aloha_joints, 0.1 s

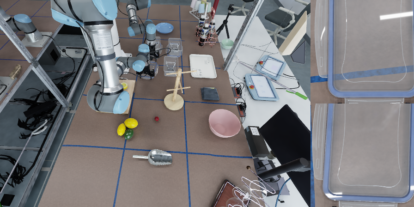R joints 18 -73 107 -78 102 -6, 278 -186 11, 0 4 -100, 99 -13 0, 88. L joints -18 -129 -92 -97 -103 19, 307 44 12, -1 -5 -100, -99 13 1, 87. Camera 396 -1134 1002, -2 57 -82, 100 5 1
[-0.320, -2.252, -1.604, -1.695, -1.794, 0.337, 1.00, 0.314, -1.268, 1.859, -1.353, 1.772, -0.109, 1.00]

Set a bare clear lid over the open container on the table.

[-0.317, -2.254, -1.587, -1.711, -1.792, 0.334, 0.99, 0.310, -1.265, 1.843, -1.340, 1.766, -0.106, 0.99]
